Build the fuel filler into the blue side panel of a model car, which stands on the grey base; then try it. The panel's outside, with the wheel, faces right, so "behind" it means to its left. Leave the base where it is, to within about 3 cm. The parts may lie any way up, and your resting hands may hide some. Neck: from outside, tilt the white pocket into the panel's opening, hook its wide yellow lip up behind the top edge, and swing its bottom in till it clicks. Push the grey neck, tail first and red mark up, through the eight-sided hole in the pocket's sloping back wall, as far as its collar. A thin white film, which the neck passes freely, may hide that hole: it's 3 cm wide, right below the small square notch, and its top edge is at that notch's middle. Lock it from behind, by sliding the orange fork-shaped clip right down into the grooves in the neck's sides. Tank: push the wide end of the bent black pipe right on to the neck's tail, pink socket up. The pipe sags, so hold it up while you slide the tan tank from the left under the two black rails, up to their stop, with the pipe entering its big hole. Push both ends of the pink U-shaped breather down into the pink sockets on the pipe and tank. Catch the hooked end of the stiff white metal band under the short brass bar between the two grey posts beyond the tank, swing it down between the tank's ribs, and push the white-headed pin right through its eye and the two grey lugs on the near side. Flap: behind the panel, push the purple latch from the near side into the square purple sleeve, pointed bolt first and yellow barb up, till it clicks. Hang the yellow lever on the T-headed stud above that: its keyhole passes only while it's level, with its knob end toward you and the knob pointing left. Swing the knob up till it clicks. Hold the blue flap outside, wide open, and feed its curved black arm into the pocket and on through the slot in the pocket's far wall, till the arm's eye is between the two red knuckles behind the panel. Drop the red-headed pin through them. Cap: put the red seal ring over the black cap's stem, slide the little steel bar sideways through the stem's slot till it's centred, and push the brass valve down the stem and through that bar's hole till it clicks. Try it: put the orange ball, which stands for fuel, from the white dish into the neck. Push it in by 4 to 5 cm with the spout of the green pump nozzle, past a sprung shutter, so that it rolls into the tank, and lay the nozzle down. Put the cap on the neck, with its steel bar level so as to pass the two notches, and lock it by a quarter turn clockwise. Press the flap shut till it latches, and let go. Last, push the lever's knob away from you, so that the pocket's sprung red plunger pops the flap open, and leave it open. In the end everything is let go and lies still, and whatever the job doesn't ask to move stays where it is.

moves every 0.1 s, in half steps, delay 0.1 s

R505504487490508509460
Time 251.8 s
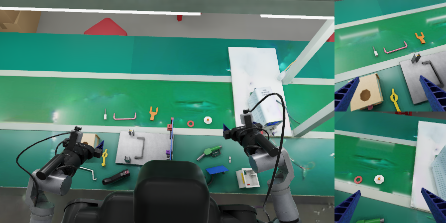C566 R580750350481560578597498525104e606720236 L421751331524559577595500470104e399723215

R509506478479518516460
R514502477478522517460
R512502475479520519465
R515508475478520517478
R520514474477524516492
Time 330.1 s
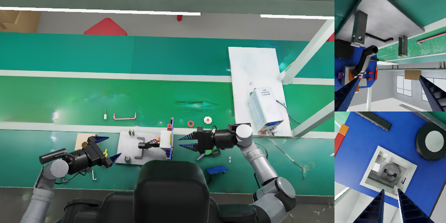C566 R517764329407536506513547413024e599721268 L439772326559561552430506571103e390718224

L440510487497466506500
L437516487494464505500
L437516487496464504500
L437518487497464506500e533508453
L437520487497462506500e542516456
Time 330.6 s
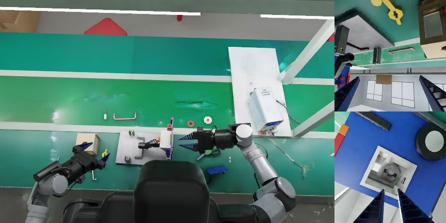C566 R517764329407536506513547413024e599721268 L422776324536566566410504544103e394716212

L438520489497462506500
L466510493497480503500
L472508493499484501500
L459512494497478503500
L462514491497478503500
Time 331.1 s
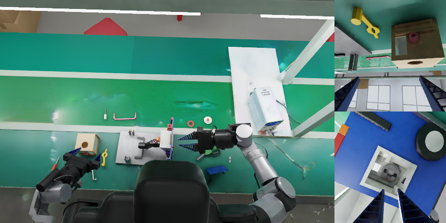C566 R517764329407536506513547413024e599721268 L410780321516569570402502521103e402719206

L480506496500488503500
L483506496499490501500
L479506495499488501500
L482504498499488501500
L485504498500490500500
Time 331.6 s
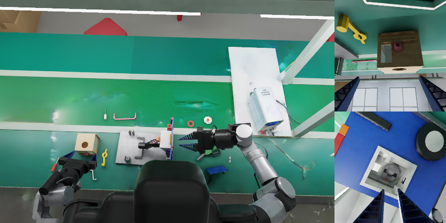C566 R517764329407536506513547413024e599721268 L404782320507570571400500510103e408722204

L489502500500492500500
L487504498499494501500
L492502500500496500500
L490502498500494500500
L487504498499494501500e517512501
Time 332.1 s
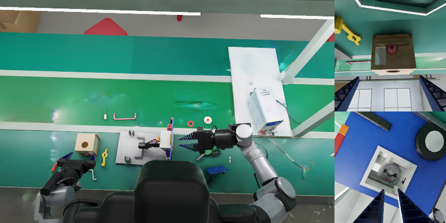C566 R517764329407536506513547413024e599721268 L402783320502570571400499504103e410724203

L492504500500496500500
L496500501
hold
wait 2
L498518515
L500536533
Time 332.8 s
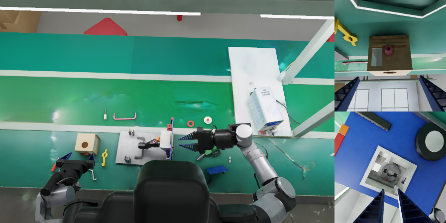C566 R517764329407536506513547413024e599721268 L400784321501570571400499503103e412727205

L503524524
L502522520
L500526524
L503526524
L502520520
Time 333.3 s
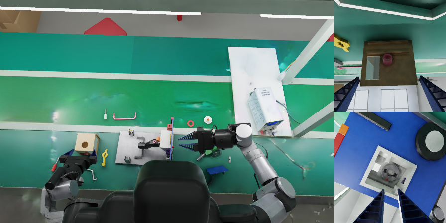C566 R517764329407536506513547413024e599721268 L401791328501570571400499503103e412731211

L501516516
L501514513
L502510509
L501508507
L501506507
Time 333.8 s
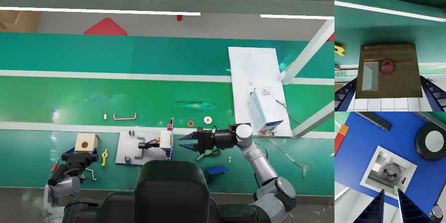C566 R517764329407536506513547413024e599721268 L401794330501570571400499502103e413733214

L501508507
L502508509
L501508507
L501506507
L501502504499498499460
